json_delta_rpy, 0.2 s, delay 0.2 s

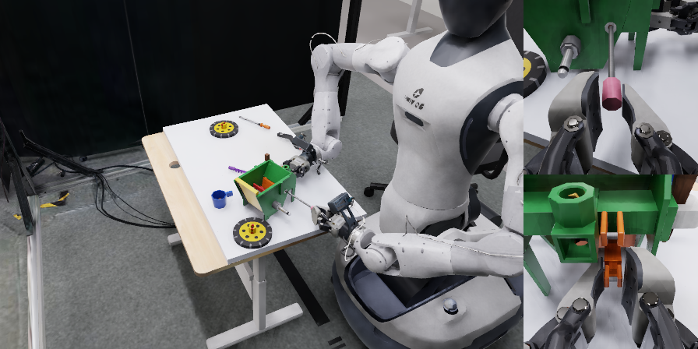R 355 -288 55, 94 34 -5, 34 -94 0, 13. L 341 -82 74, 33 -94 1, -94 -33 1, 15. Camera 880 695 971, -32 -71 -63, -91 41 0

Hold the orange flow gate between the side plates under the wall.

{"right": {"rotation": {"roll": -0.1, "pitch": 0.0, "yaw": -0.1}, "grip": 0.00}, "left": {"position": {"x": 1.6, "y": -4.1, "z": 0.1}, "grip": 0.00}}
